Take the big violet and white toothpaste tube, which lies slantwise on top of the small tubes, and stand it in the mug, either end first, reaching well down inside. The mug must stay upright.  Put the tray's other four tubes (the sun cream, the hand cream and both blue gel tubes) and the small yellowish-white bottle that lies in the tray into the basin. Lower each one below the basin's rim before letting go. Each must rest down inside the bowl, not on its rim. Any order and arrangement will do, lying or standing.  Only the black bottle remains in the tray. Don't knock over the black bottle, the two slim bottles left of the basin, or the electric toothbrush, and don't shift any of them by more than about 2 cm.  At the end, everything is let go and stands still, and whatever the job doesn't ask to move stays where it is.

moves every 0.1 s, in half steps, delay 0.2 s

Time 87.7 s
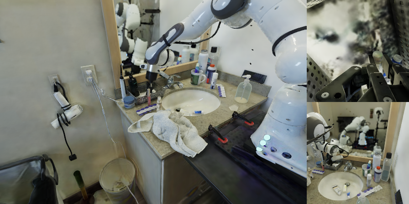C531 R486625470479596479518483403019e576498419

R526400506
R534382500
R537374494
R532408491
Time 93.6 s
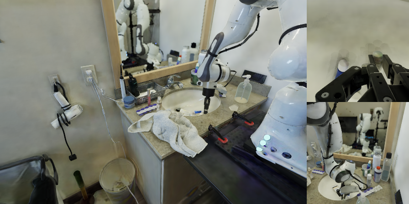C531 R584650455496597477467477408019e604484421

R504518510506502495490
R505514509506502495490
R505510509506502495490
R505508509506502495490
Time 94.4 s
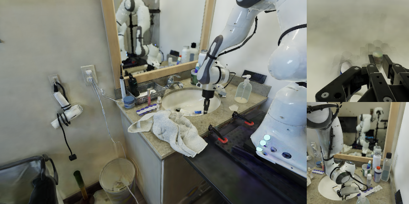C531 R585652456497598479467479408019e604486422

hold
hold
hold
hold
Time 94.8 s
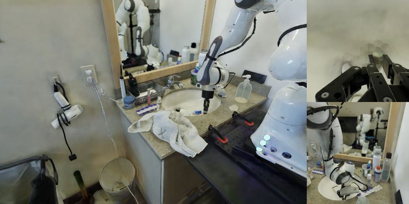C531 R585653457498598479466480408019e603487422

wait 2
R499498498500500500528
R499498498500500500528
R499498498500500500527
R499498498500500500518
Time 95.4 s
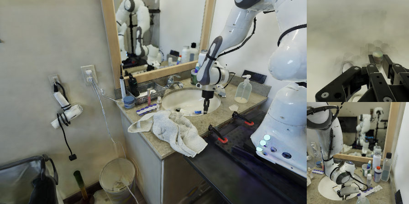C531 R585653457498598479466480408028e603487422

R499498498500500500508
R499498498
hold
hold
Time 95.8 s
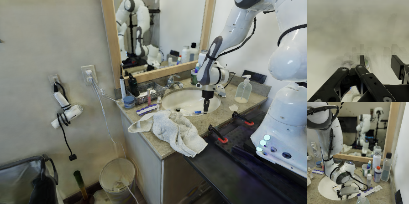C531 R585653457498598479466480408046e603485421

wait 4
R497454503
R492408507
R464372507502504499500
R438350501503506497500
R414348492503508495500
R400356486503510495500
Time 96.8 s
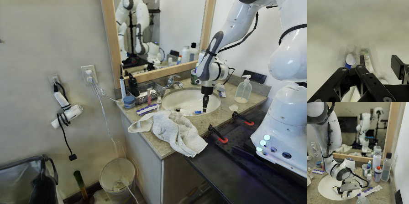C531 R581642461498598481464482408046e602479416

R389374485503510495500
R384392492503512495500
R395416495502510496500
R405436503499510496500
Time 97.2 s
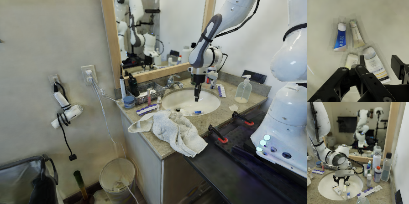C531 R564623461501599485460487409046e597469405

R413450509499508496500
R441468511497506497500
R440474513497506497500
R434476515499506496500
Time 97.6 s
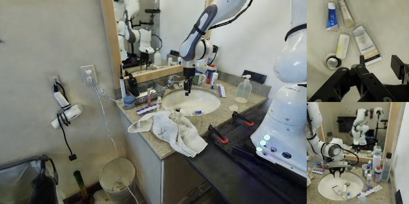C531 R549614462502599487456489411046e593467400

R421476518499506496500
R434484515
R428488517499504496500
R425492520499504496500
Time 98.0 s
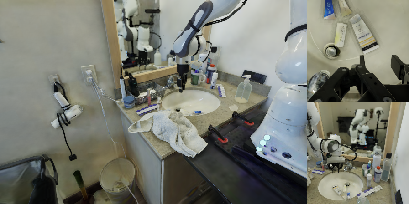C531 R538609464503599488453491412046e589467399

R415492524499504496500
R432496519
R426496519499504496500
R424496519499506496500
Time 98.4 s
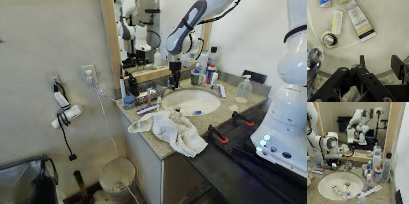C531 R528607466504599490452493413046e585469399

R412494521498506494500
R429498516498504494500
R425500514499504496500
R421502516499504496500
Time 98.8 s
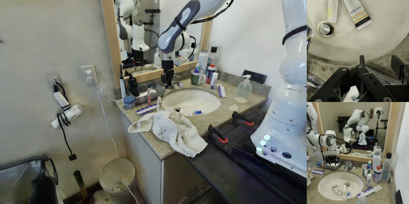C531 R517604467505599491449495414046e581472400

R411500513499506496500
R430502513498504494500
R426508506498504494500
R422512501498504494500
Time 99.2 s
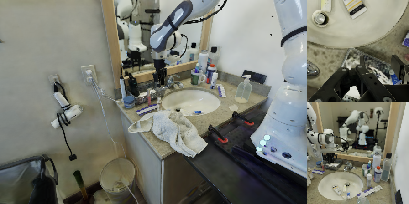C531 R504603468506599492447497415046e575477402

R416514498500504494500
R429514498
R439516494
R451516495499502496500
